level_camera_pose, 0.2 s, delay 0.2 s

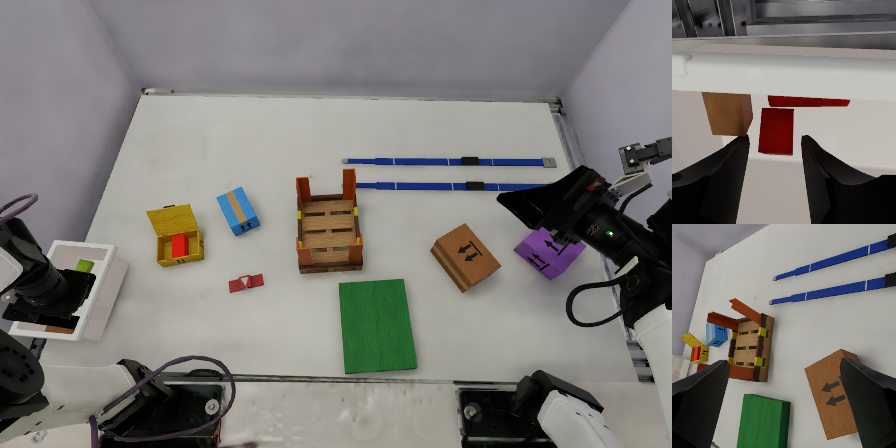R 295 490 286, -45 29 84, 74 65 17, 91. L -489 679 161, -33 94 -7, 6 9 99, 41. Camera 706, -1 89 45, 100 1 0
R574622321455529584574565517091 L378670290467594493506509599041

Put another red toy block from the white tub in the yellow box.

R574623321455529584574565517092 L378670290466594494506509599017
